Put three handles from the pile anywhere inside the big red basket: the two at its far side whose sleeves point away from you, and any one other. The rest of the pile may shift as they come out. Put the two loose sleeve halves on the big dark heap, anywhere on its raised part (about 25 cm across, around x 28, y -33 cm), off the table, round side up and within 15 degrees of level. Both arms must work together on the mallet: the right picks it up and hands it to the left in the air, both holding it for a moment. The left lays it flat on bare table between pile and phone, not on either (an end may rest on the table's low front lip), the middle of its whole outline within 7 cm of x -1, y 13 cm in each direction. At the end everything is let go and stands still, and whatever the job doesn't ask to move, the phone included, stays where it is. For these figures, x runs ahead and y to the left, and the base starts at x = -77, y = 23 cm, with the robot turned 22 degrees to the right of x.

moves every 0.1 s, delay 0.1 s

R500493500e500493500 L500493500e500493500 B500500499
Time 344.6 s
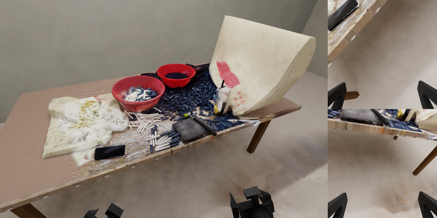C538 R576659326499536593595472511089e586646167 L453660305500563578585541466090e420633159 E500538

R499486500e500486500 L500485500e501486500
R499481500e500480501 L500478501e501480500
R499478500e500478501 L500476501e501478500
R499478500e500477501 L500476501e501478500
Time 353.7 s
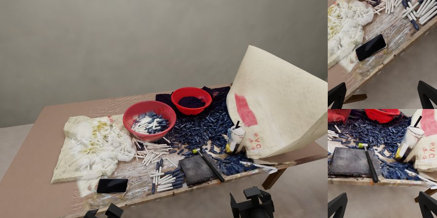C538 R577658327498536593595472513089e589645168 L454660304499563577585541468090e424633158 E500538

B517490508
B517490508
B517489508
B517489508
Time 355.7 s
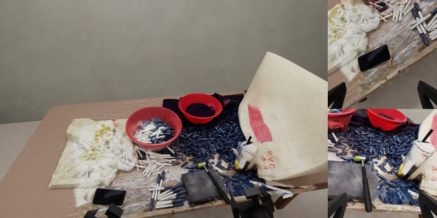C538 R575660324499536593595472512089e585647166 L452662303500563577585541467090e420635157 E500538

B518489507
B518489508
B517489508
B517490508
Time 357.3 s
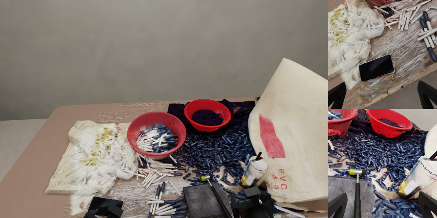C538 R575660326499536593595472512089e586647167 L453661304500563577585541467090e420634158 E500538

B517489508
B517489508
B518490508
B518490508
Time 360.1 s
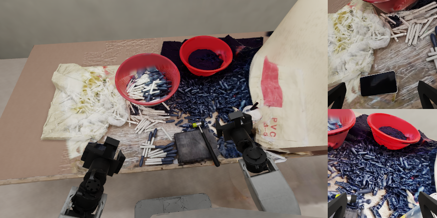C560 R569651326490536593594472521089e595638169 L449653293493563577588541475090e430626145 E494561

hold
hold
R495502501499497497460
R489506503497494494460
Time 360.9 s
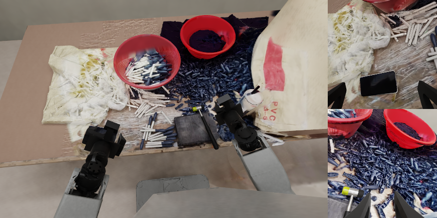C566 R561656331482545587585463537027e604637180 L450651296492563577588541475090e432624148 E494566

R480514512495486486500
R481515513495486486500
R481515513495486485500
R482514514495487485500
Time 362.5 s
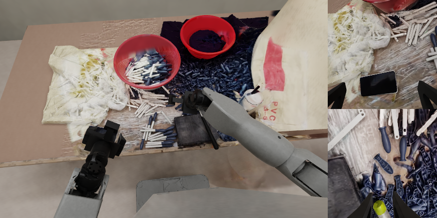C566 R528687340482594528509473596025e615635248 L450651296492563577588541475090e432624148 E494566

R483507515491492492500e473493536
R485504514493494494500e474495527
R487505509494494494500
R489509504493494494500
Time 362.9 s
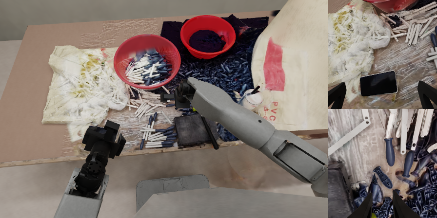C566 R522692344490599513496486599025e606633261 L450651296492563577588541475090e432624148 E494566

R492503505496497497500
R494499507498498498500e484501504
R495500505497497497500e483502502
R493504502496497497500
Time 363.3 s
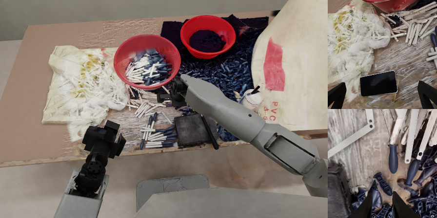C566 R520694346495600507490492599025e600632266 L450651296492563577588541475090e432624148 E494566

R490506497496497498500
R492504501497497498500
R495502504497497497500
R496498505498498498500
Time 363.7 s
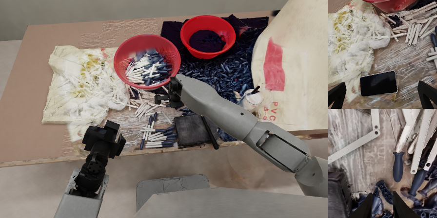C566 R518698344499600501486499599025e595632268 L450651296492563577588541475090e432624148 E494566

R497496504
R499498501
hold
hold
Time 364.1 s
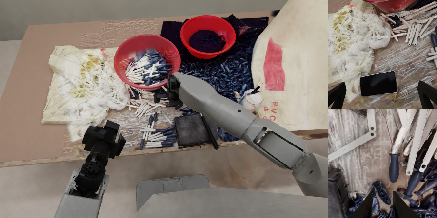C566 R517697346500600500485500599025e593631270 L450651296492563577588541475090e432624148 E494566

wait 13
R500498501
hold
hold
R500498500
hold
R500498500
hold
hold
R500501502
R500503504
R499504504
R499504504
R499504505
R499503505
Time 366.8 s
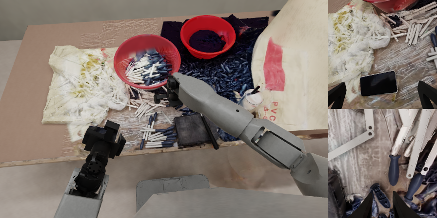C566 R517700347500600499484501599025e592632270 L450651296492563577588541475090e432624148 E494566

R499503505
R498503505
R499503505500499501500
R499503505
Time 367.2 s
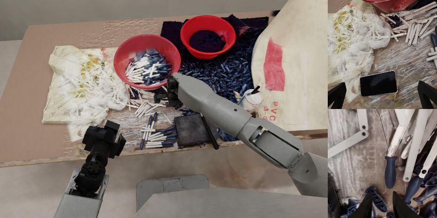C566 R517702348500600499484501599025e590632271 L450651296492563577588541475090e432624148 E494566

R499504505
R499504505
R498504503
R499505503
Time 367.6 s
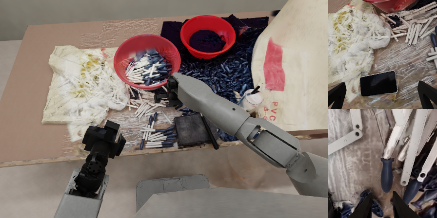C566 R517704349500600499483501599025e589632271 L450651296492563577588541475090e432624148 E494566

R499504503
R500505502e493502496
R499505501e493502495
R498505500
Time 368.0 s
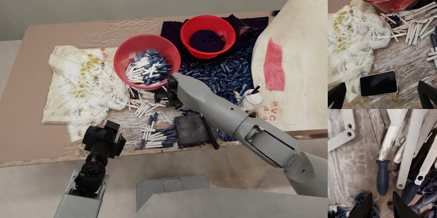C566 R517705351500600500483500599025e587632271 L450651296492563577588541475090e432624148 E494566

R499509496
R500509497
R500505498
R499505498
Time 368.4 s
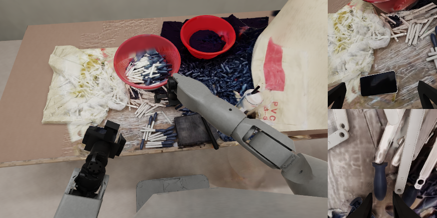C566 R517708351500600500483500599025e585632270 L450651296492563577588541475090e432624148 E494566

R499505499
R499507498
R499507498
R500500500
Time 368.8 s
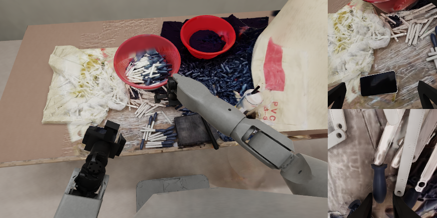C566 R517709352500600499484501599025e585633270 L450651296492563577588541475090e432624148 E494566

hold
hold
hold
R500500499500500500485
R500500499500500500485
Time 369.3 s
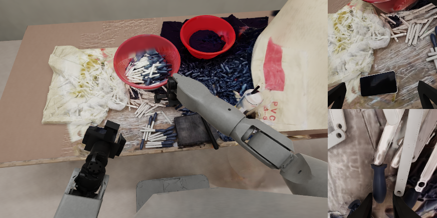C566 R517709351500600499484501599023e584633270 L450651296492563577588541475090e432624148 E494566

R499499501501500500491
R500500502
R500500502
R500500502
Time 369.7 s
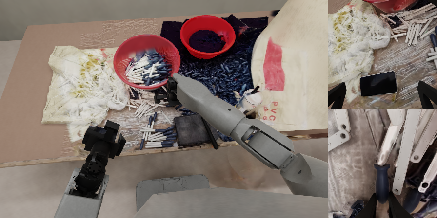C566 R517709351500600498484502599015e585633270 L450651296492563577588541475090e432624148 E494566

R500500503501500500506
R501500502
R501500503
R501500502
R501500502
R501500502
R500500503
R500500502
R504491499
R508483496502499500500
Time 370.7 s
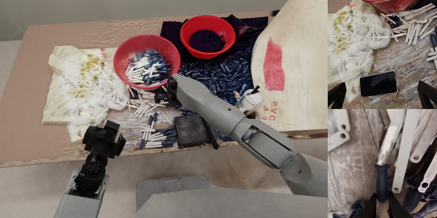C566 R517709351499600498484502599015e586632270 L450651296492563577588541475090e432624148 E494566

R520469495502497500500
R536462497501496499500
R544475509501497499500
R543489519502498499500
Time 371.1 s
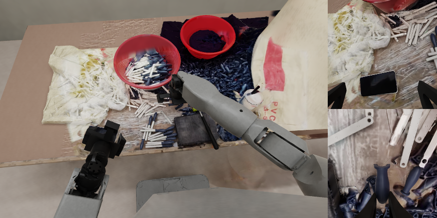C566 R523698349499600500478500598015e595631269 L450651296492563577588541475090e432624148 E494566

R539498521501498499500
R524498512
R524496514501499500500
R529496518
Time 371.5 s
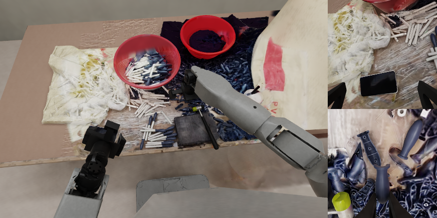C566 R536697354500600501475499597015e603629270 L450651296492563577588541475090e432624148 E494566

R535496521501498500500
R531497517e515489507
R529496516501499499500
R530495518
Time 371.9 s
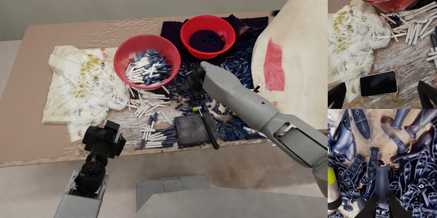C566 R546697361499600502472497596015e608626271 L450651296492563577588541475090e432624148 E494566

R535496521501498500500
R526496516
R528497517501499499500
R530497518
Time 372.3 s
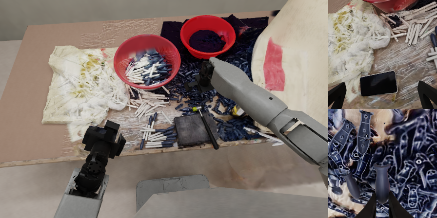C566 R556697366499600503469496595015e611623273 L450651296492563577588541475090e432624148 E494566

R535497521501498500500
R525496516
R520503517
R513509517500499500500
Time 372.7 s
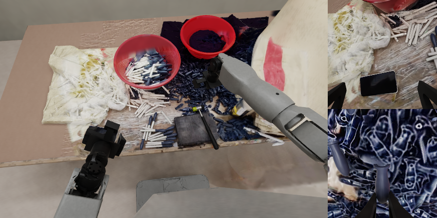C566 R567697373499600505467495594015e613621275 L450651296492563577588541475090e432624148 E494566

R509511517
R504506512500499500500
R502505510
R502506509501499500500
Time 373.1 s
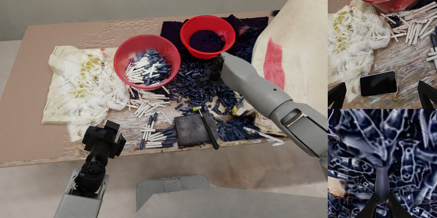C566 R571702378499600505466495594015e611620278 L450651296492563577588541475090e432624148 E494566

R502506507
R501505505
R501504506
R500501505
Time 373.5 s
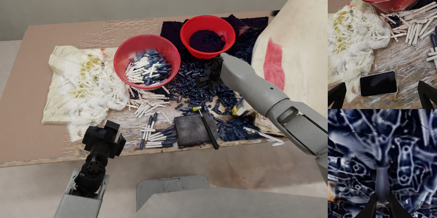C566 R571705380499600505465494593015e608620280 L450651296492563577588541475090e432624148 E494566

R499501503
R500503502
R501504502
hold
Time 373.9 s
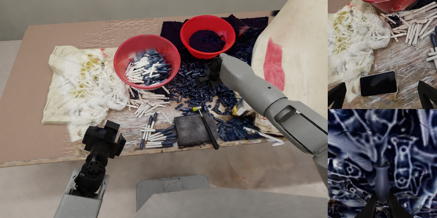C566 R571706381499600506465494593015e607620281 L450651296492563577588541475090e432624148 E494566

hold
hold
hold
hold
R500499500500499500514
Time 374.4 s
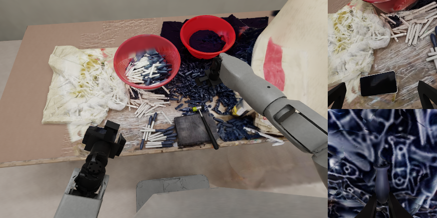C566 R571706382499600506465494593015e606620281 L450651296492563577588541475090e432624148 E494566

R500498500500499500513
R499489498500501500509
R497481496
R485470490500503501500
